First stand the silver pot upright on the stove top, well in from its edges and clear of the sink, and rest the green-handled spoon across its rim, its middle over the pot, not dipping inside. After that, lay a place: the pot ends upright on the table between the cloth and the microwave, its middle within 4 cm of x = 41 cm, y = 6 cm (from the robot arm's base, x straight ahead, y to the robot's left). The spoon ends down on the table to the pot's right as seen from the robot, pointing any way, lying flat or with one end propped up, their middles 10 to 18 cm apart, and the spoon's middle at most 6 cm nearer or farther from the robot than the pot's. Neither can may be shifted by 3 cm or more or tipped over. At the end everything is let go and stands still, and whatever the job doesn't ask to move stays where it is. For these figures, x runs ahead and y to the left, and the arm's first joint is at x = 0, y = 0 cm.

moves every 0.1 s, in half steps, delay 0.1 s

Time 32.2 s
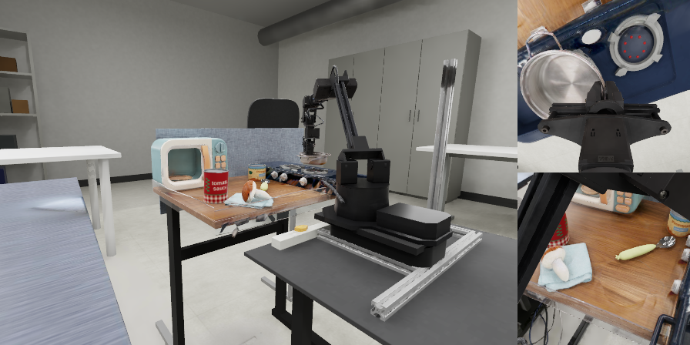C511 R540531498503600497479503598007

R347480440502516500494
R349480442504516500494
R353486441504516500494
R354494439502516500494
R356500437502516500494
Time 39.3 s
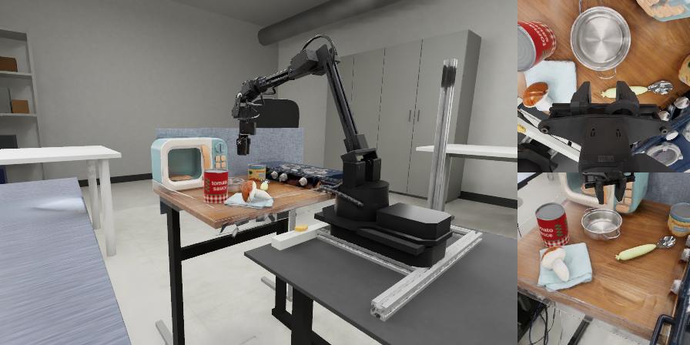C511 R489528462501600498517502598033

hold
hold
hold
hold
hold
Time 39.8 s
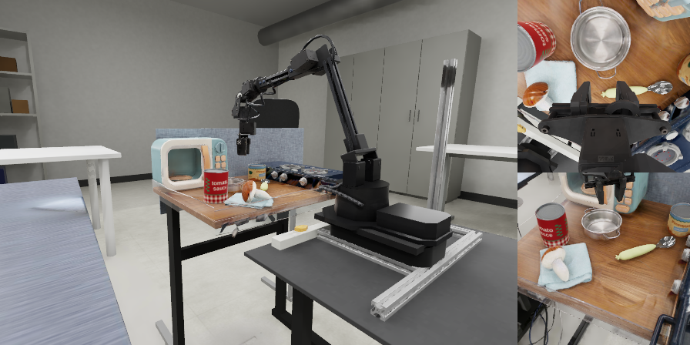C511 R489528462501600498517502598033

done
